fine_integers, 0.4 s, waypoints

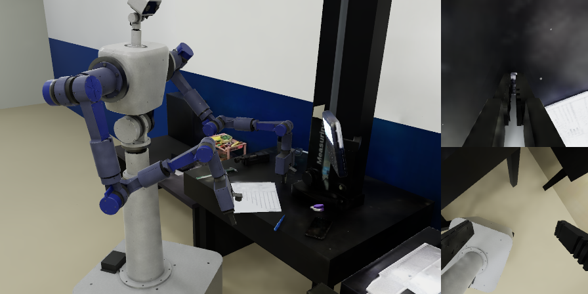R 469 -201 121, 28 11 -95, 35 -94 0, 82. L 550 387 12, -1 0 -100, -19 -98 0, 4. Base. Camera 849 -1411 845, -31 89 -34, 94 33 0
46920,-20054,12116,-30016,-5410,-4676,8200,54968,38723,1205,-31271,2927,83,400,0,0,0

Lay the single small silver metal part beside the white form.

46906,-20043,12135,-30016,-5405,-4676,8200,54643,38603,2657,-31289,2982,203,0,0,0,0
